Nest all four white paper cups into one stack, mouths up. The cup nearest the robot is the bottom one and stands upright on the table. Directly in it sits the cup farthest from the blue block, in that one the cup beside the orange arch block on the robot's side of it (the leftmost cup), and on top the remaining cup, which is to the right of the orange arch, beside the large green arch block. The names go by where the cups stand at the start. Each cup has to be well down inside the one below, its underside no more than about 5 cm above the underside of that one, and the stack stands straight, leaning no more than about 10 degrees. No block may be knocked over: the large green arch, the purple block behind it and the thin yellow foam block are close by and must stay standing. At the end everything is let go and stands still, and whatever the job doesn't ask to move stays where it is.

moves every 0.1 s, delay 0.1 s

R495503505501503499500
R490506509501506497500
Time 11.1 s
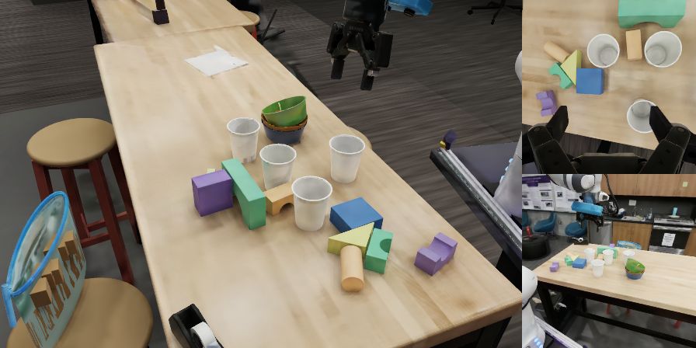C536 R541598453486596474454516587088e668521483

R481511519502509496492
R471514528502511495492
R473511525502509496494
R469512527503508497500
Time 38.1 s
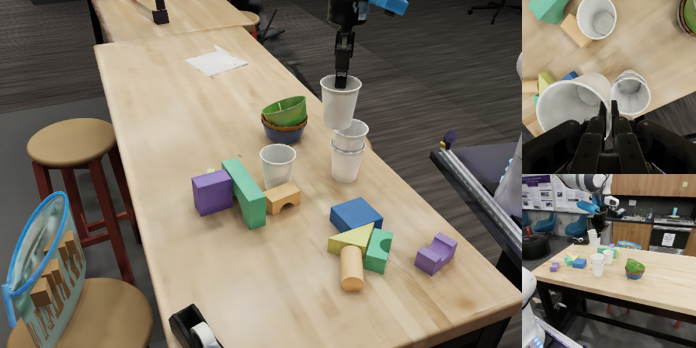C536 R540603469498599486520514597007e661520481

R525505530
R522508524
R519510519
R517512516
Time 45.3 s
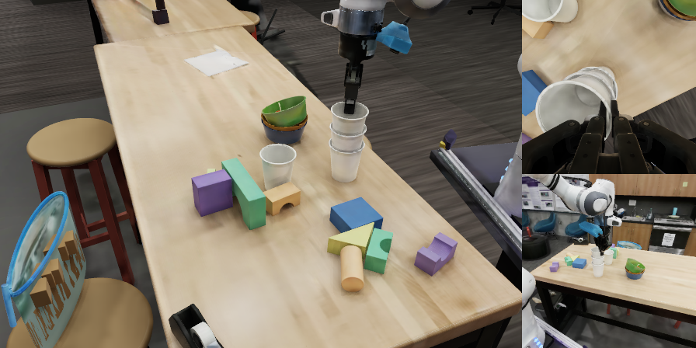C536 R548625480498599490521510597007e663521483

R500500500500500500540
R500500500500500500540
R501499500500500500531
R501492500500500500522
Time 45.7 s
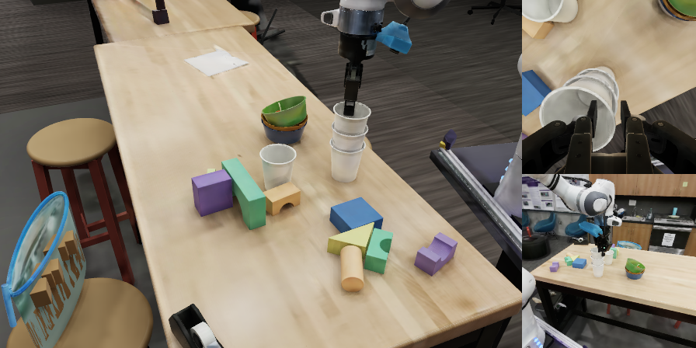C536 R548625480498599490521510597033e663521483

R501485500500500500513
R498470499
R496458497
R483464493
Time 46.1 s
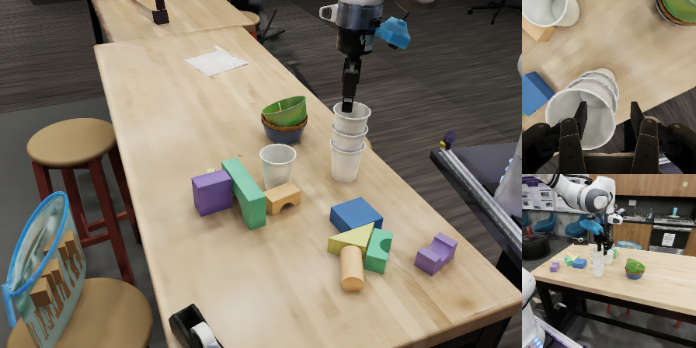C536 R546621481497599490520510597051e663521483

R472474489500499499500
R463487487
R469498488
R464504486498499497500
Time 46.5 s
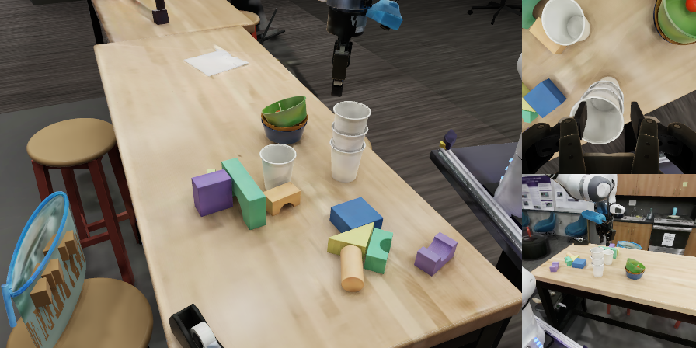C536 R538612479495600491519509598051e659521482

R461506484497499497500
R456504483497498498500
R463503486497498498500
R463508486497497498500
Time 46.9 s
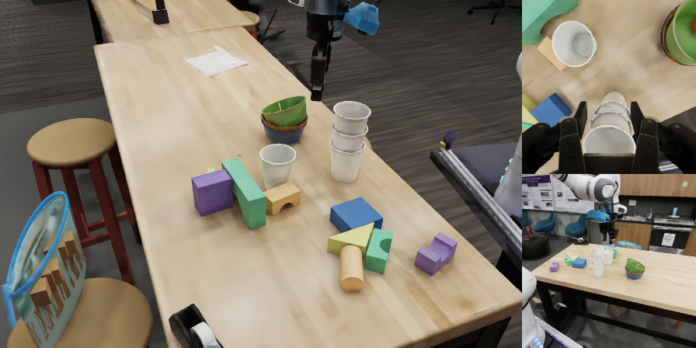C536 R527614476496600492519508598051e647521479

R463514486496497498500
R460518485496497498500
R468515487496497498500
R474522489497497499500
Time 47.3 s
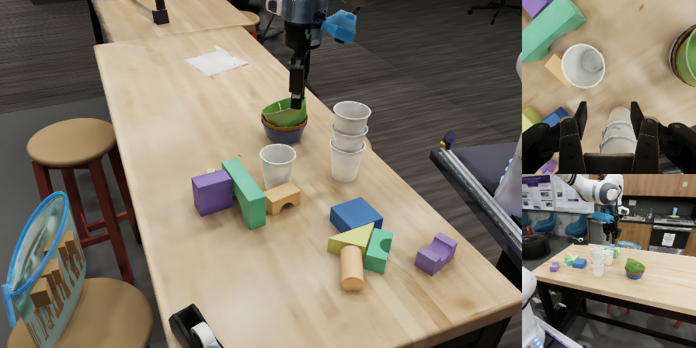C536 R517617474497600492518509598051e636523476

R480526490497497499500
R484528491496497500500
R487524492496497501500
R490521493496497501500
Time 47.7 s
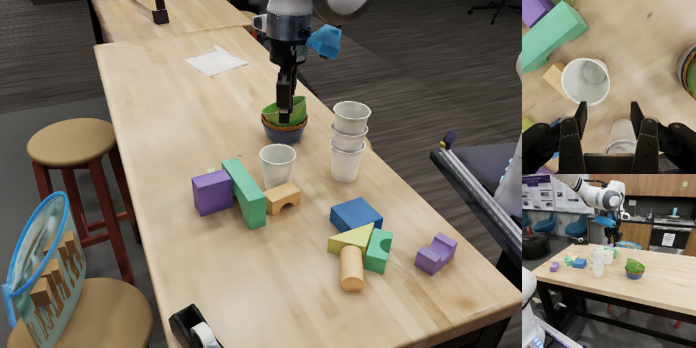C536 R512625472499600492517508598051e628526474

R492517494496497501500
R494514494496497501500
R495511495496498502500
R496510495496498502500
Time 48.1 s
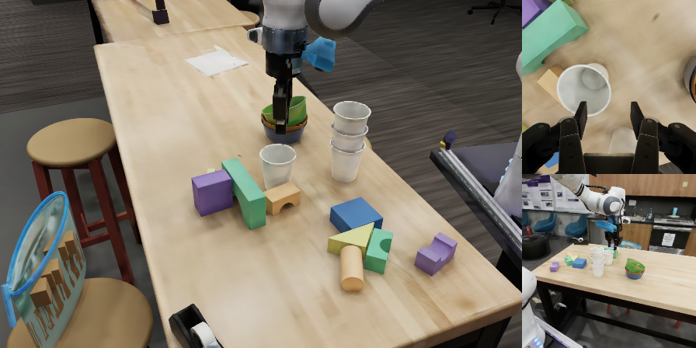C536 R510631472500600492515508599051e625528473

R497508495496498501500
R498509495496498501500
R499509496496498501500
R499509496496499502500
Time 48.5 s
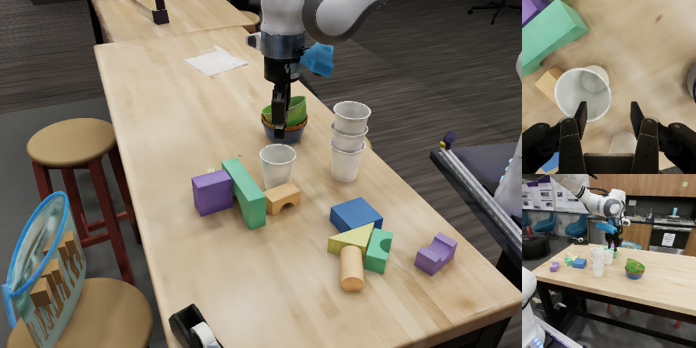C536 R510633471500600491514509599051e623528473

R499507496496499502500
R500504496496499501500
R501503496496499501500
R501501496496499501500
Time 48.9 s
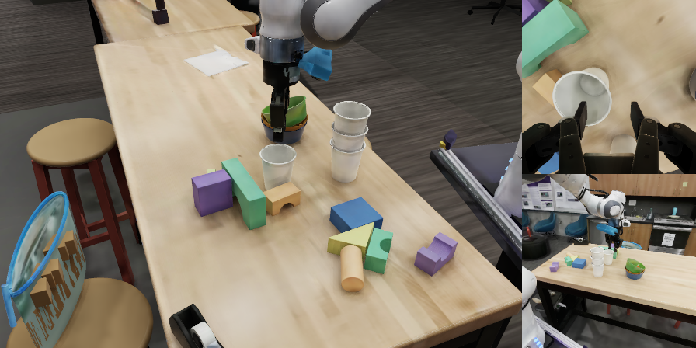C536 R509635471500600491514509599051e622529473

R501501496496499501500
R501501496496499501500
R501501498497499501500
hold
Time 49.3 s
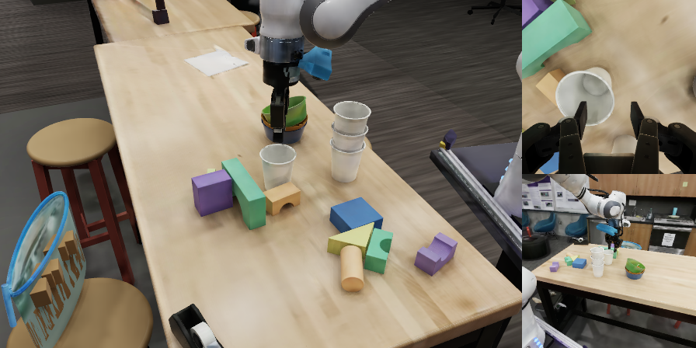C536 R509635471499599489513511599051e622529473

R502501500
hold
R502499499
R501498499
